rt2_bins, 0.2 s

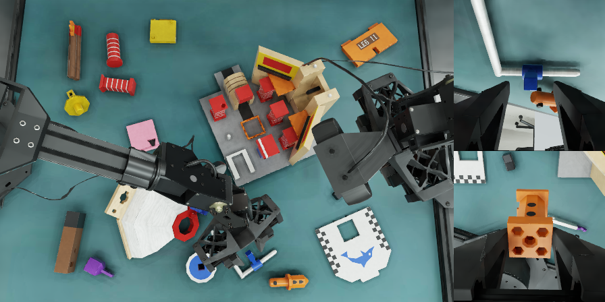R -42 -210 246, 0 0 -100, 92 40 0, 33. L -186 -46 46, -41 -27 -87, 57 -82 -2, 35. Camera -158 14 784, 21 -3 -98, 0 -100 3

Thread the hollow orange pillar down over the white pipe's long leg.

0 128 128 128 128 128 128 255 126 127 126 128 128 128 135
